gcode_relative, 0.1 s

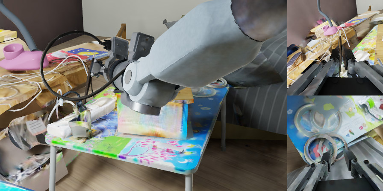R 427 -388 63, 32 26 -91, 84 -53 14, 29. L 663 111 183, 72 -67 -18, -68 -64 -36, 9. Camera 296 880 457, 27 -88 -38, -96 -29 1

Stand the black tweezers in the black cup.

T1 G91 G1 X0.0 Y0.0 Z0.0 A0.0 B0.0 C0.0 S29.7
T2 G91 G1 X1.5 Y5.1 Z-13.6 A-0.1 B0.0 C0.1 S0.0
